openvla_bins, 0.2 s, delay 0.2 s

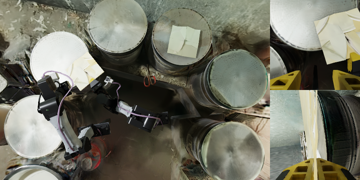R -258 -59 1178, -60 -74 29, 18 24 96, 3. L -374 -16 991, -18 -34 92, 91 -41 3, 40. Camera 2111, 2 -7 -100

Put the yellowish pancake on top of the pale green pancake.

135 116 100 141 114 135 0 128 128 128 128 128 128 108
